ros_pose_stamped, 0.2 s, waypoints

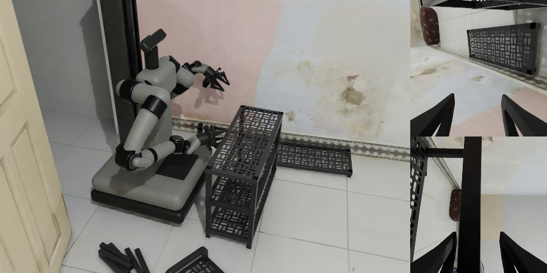R 308 42 397, 77 64 1, -2 1 100, 45. L 190 428 433, 82 -5 -57, -57 4 -82, 49. Camera 732 -1462 1451, -27 78 -56, 94 33 0
right_pose: {position: {x: 0.3078, y: 0.0424, z: 0.3972}, orientation: {x: 0.292, y: 0.642, z: 0.640, w: 0.305}}
right_gripper: {position: 0.0449}
left_pose: {position: {x: 0.1897, y: 0.4276, z: 0.4334}, orientation: {x: -0.607, y: 0.646, z: -0.337, w: 0.317}}
left_gripper: {position: 0.0487}

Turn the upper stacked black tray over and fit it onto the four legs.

right_pose: {position: {x: 0.2759, y: 0.0424, z: 0.3975}, orientation: {x: 0.256, y: 0.658, z: 0.656, w: 0.268}}
right_gripper: {position: 0.0448}
left_pose: {position: {x: 0.1897, y: 0.4275, z: 0.4333}, orientation: {x: -0.606, y: 0.647, z: -0.337, w: 0.317}}
left_gripper: {position: 0.0491}
